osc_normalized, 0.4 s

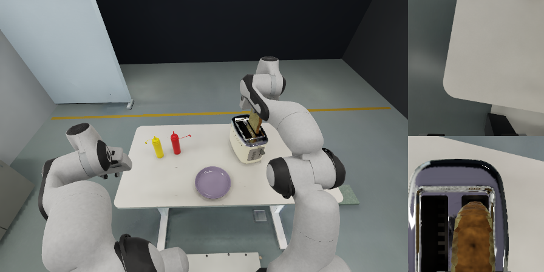R 707 -207 300, 1 0 -100, 25 -97 0, 16. L 346 473 251, -1 0 -100, 19 -98 0, 35. Camera -83 61 961, 68 2 -74, 0 -100 -2

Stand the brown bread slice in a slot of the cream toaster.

[0.000, -0.001, -0.207, 0.000, 0.000, 0.000, 0.55, 0.000, 0.000, 0.000, 0.000, 0.000, 0.000, 0.08]
